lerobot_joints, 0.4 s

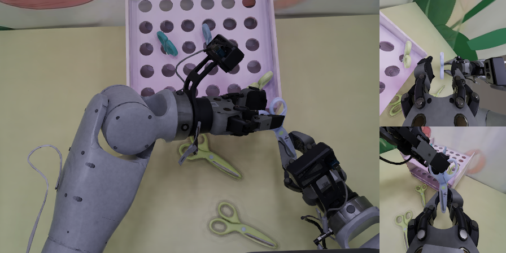R joints -107 -72 83 -115 -85 -20 11, 396 -118 153, 80 53 -27, 57 -81 10, 18. L joints 62 -90 -70 -80 28 -24 -64, 434 -84 192, 13 -93 -35, -62 -35 70, 42. Camera 186 46 1037, 26 0 -97, 0 -100 0
{"right_j1.pos": -106.6, "right_j2.pos": -71.7, "right_j3.pos": 82.7, "right_j4.pos": -115.4, "right_j5.pos": -85.3, "right_j6.pos": -20.2, "right_j7.pos": 10.9, "right_grip.pos": 15, "left_j1.pos": 62.2, "left_j2.pos": -89.5, "left_j3.pos": -70.1, "left_j4.pos": -79.6, "left_j5.pos": 28.0, "left_j6.pos": -23.9, "left_j7.pos": -64.4, "left_grip.pos": 35}

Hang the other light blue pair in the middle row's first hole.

{"right_j1.pos": -106.6, "right_j2.pos": -71.7, "right_j3.pos": 82.7, "right_j4.pos": -115.4, "right_j5.pos": -85.3, "right_j6.pos": -20.3, "right_j7.pos": 10.9, "right_grip.pos": 0, "left_j1.pos": 61.6, "left_j2.pos": -89.9, "left_j3.pos": -69.9, "left_j4.pos": -78.9, "left_j5.pos": 28.2, "left_j6.pos": -23.9, "left_j7.pos": -64.2, "left_grip.pos": 35}
